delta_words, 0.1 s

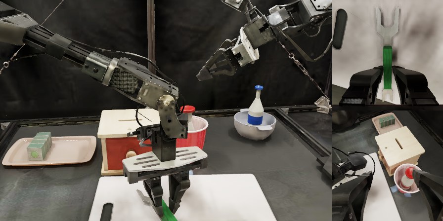R 80 182 672, -81 54 22, 27 1 96, 62. L 0 406 512, -3 100 -1, 91 3 41, 16. Camera 441, 0 37 93, 100 0 0

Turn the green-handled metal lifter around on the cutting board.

R right 0 tipaway 0 L right 1 up 9 away 2 tipaway 1 ccw 28 tipright 1 close 16
